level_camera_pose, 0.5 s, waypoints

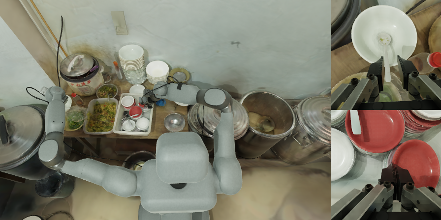R -163 1100 703, -40 89 20, -6 -24 97, 4. L -735 1037 702, -40 83 38, 46 -17 87, 19. Camera 1189, -1 85 52, 100 1 0
R459775426460589520494476597004 L316759425460583538546483587019

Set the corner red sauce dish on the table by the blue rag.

R459764424460589521494475597000 L316759425459583538546483587020
